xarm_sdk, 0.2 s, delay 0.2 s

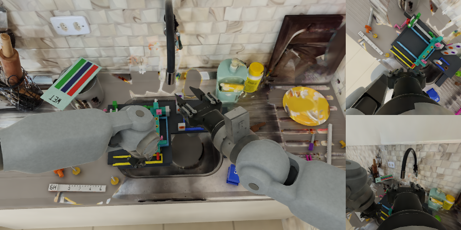R 519 -106 359, 83 43 -35, 46 -89 -2, 44. L 412 14 127, 9 0 -100, 68 -73 6, 15. Camera 126 -62 952, 48 -2 -88, -4 -100 0
right.set_servo_cartesian([518.9, -106.0, 359.0, -177.4, -69.4, 24.7])
right.set_gripper_position(366)
left.set_servo_cartesian([411.5, 13.9, 127.4, 176.4, -4.1, 42.9])
left.set_gripper_position(123)

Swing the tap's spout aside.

right.set_servo_cartesian([519.1, -95.2, 384.2, -177.3, -72.3, 24.6])
right.set_gripper_position(369)
left.set_servo_cartesian([386.9, 43.2, 124.6, 173.4, -2.8, 74.5])
left.set_gripper_position(119)
